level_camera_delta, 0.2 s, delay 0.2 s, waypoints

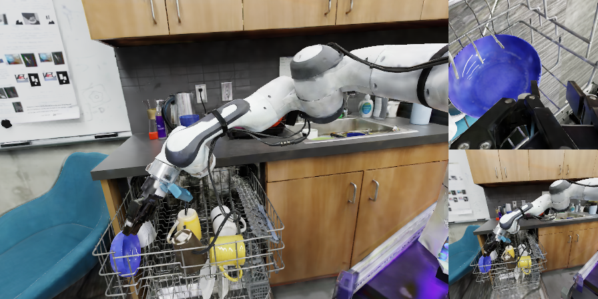R -300 400 517, -50 71 -50, -7 -61 -79, 36. Camera 306, -2 32 95, 100 7 0

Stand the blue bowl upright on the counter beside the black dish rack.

R471546477501501500499
